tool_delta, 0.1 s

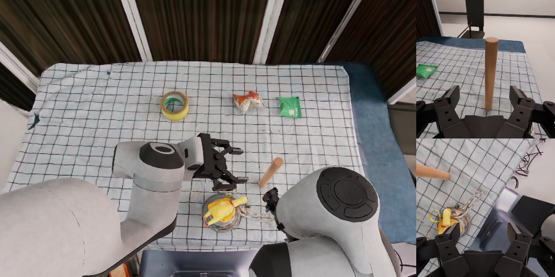R 165 630 65, 1 100 0, 50 0 -87, 68. L 87 663 219, 88 46 10, 12 0 -99, 70. Camera 866, -1 91 41, 100 1 0

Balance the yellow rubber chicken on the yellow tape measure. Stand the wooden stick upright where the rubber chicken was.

done
